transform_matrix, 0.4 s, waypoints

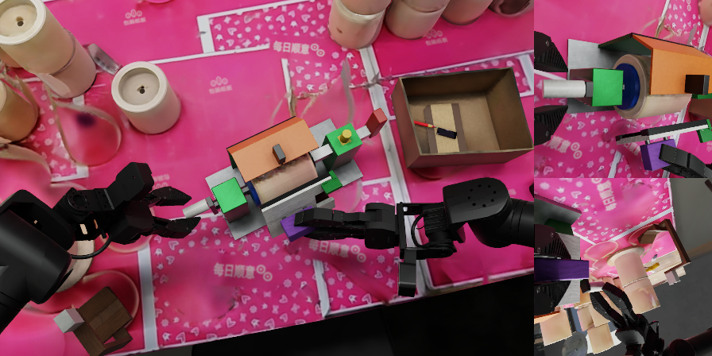R 315 -68 174, 30 92 -23, 41 9 91, 24. L 394 141 177, 5 -58 -81, -97 -21 9, 40. Camera 213 28 1021, 24 -6 -97, -25 -97 0
right matrix: -0.859 0.412 0.305 0.315 0.371 0.090 0.924 -0.068 0.353 0.907 -0.230 0.174; gripper: 0.024
left matrix: 0.220 -0.974 0.052 0.394 -0.788 -0.209 -0.579 0.141 0.575 0.087 -0.814 0.177; gripper: 0.040

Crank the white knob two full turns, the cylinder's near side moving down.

right matrix: -0.859 0.413 0.304 0.315 0.371 0.091 0.924 -0.068 0.354 0.906 -0.231 0.174; gripper: 0.000
left matrix: 0.227 -0.973 0.049 0.395 -0.787 -0.213 -0.579 0.135 0.574 0.093 -0.814 0.168; gripper: 0.038
